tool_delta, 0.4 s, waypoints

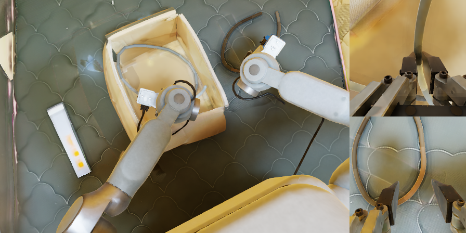R 265 1231 403, 19 90 38, 83 6 -56, 43. L -42 1264 273, -14 97 21, 25 -17 95, 10. Camera 1332, 0 98 18, 100 0 0

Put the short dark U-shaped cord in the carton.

R507510523494505502499 L505495517505503501490
